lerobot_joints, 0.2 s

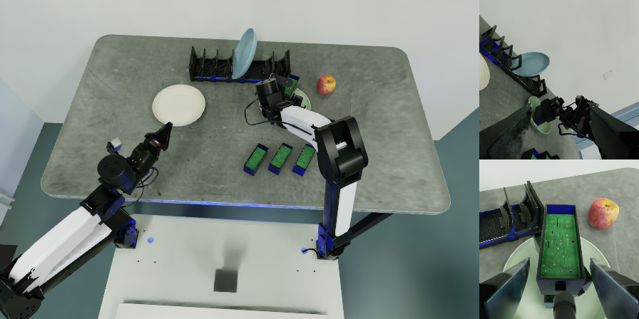R joints 29 112 75 -5 42 31, 497 -167 122, 79 -32 -52, -37 -93 1, 63. L joints -34 23 15 9 -9 -59, 241 179 254, 91 -41 0, -20 -45 87, 59. Camera -187 -29 920, 47 1 -89, 5 -100 2
{"right_j1.pos": 29.2, "right_j2.pos": 111.8, "right_j3.pos": 74.9, "right_j4.pos": -4.5, "right_j5.pos": 41.6, "right_j6.pos": 30.9, "right_grip.pos": 72, "left_j1.pos": -33.7, "left_j2.pos": 22.8, "left_j3.pos": 15.4, "left_j4.pos": 8.9, "left_j5.pos": -9.4, "left_j6.pos": -59.1, "left_grip.pos": 67}

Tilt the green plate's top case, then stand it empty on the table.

{"right_j1.pos": 29.2, "right_j2.pos": 111.9, "right_j3.pos": 74.9, "right_j4.pos": -4.5, "right_j5.pos": 41.6, "right_j6.pos": 30.9, "right_grip.pos": 26, "left_j1.pos": -33.7, "left_j2.pos": 22.8, "left_j3.pos": 15.4, "left_j4.pos": 8.9, "left_j5.pos": -9.4, "left_j6.pos": -59.1, "left_grip.pos": 68}
